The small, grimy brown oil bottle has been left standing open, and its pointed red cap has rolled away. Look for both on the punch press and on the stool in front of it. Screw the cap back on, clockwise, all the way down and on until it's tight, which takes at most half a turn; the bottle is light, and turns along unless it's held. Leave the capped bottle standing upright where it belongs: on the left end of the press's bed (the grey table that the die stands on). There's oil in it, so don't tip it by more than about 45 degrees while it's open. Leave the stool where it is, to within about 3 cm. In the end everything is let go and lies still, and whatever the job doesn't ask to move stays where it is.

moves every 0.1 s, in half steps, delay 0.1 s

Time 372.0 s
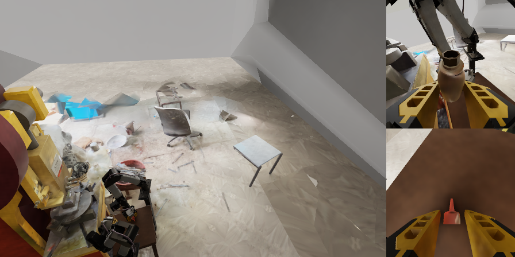C535 R369888466546578458429503429041 L353821430499516599598519498039

R503494492493498499500
R505496496
R504492498502498505509
R503490501509498511509
R498482501521500521510
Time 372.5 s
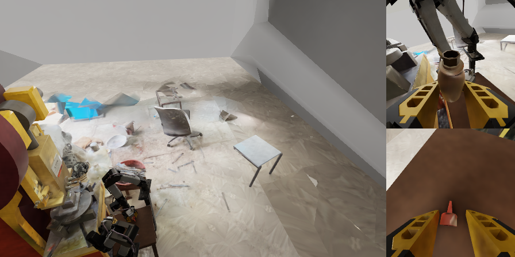C535 R370887465546577457431501428048 L353821430499516599598519498039

R493476503531504530506
R489478505536508536500
R484484509541512538500
R485488515544514539500
R483490516543514542500
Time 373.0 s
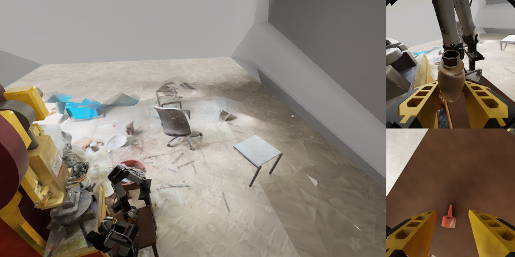C535 R372882463531591474435500424055 L353821430499516599598519498039

R481490515542516545500
R478492514540516546500
R472490506539516548500
R467488495534514551500
R464486488530514552500
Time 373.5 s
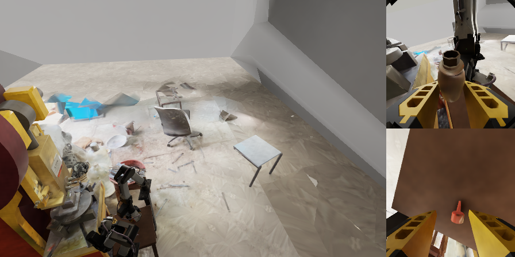C535 R375882466512599498435507424055 L352821430499517599598519498039

R465488491530514552500
R468492497532514551500
R470494501533512553500
R470494501530510552500
R468492497528510553500
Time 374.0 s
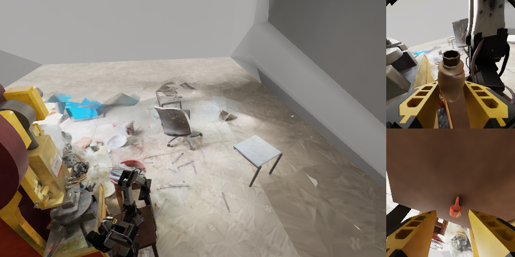C535 R374881465488597521433508426055 L352821430499517599598519498039

R470492496523508547500
R471492493516508541500
R473492493508506532500
R475492494502504523500
R479492496499502518500
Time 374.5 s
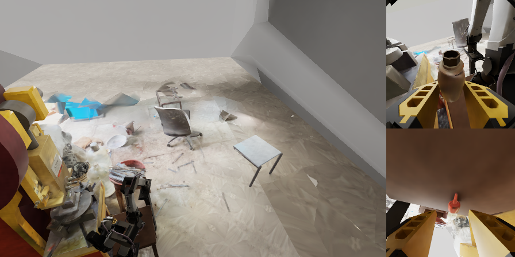C535 R373881465471589536430506429055 L352821430499517599598519498039

R480492500500502515500
R482492499501500513500
R484492498500500511500
R487494499500500509500
R491496500501500506500
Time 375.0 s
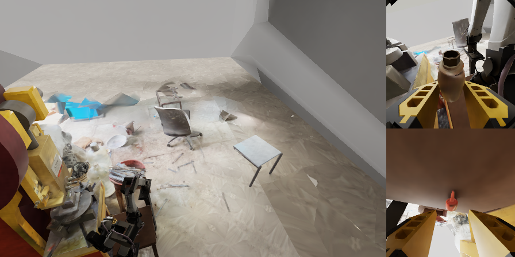C535 R371880464467587536430503429055 L352821430499517599598519498039

R496498500
hold
hold
hold
hold
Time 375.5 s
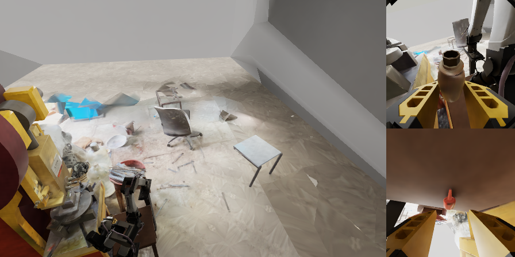C535 R370880464465586536430501429055 L352821430499517599598519498039

R499512507499506498500
R499522512499512498500
R498526514499516498500
R499522513499516498500
R498520510497514497500
R498520505497510497500
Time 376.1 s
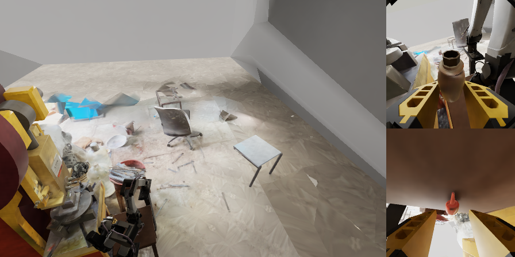C535 R370883466466586539427501432055 L352821430499517599598519498039

R497520508498508496500
R498518510498508496500
R497516508498506496500
R497516508498506496500
R500512509498506496495
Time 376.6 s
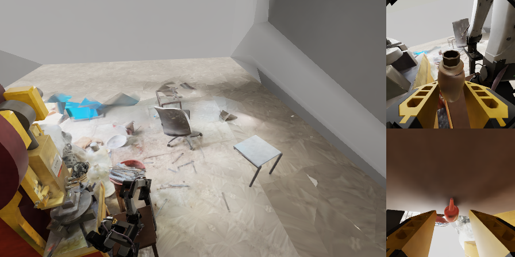C535 R370886466466586539425500433055 L352821430499517599598519498039

R500508509500504496495
R501506506498504496494
R501504506
R500504509500504496500
R500504509500504496500
